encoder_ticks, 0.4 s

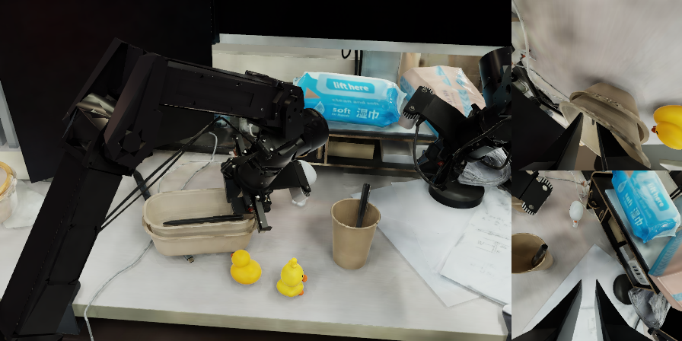R joints 3 85 63 -30 -24 -54, 387 -215 147, 50 43 -75, 82 -50 27, 16. L joints -42 125 101 -65 -32 25, 376 88 64, 33 39 -86, -84 -29 -45, 20. Camera -342 14 610, 83 4 -55, 5 -100 0
2080,3021,2762,1707,1780,1436,16,1574,3475,3195,1311,1680,2329,20

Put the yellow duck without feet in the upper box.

2080,3021,2762,1707,1780,1436,14,1551,3459,3261,1205,1698,2200,20
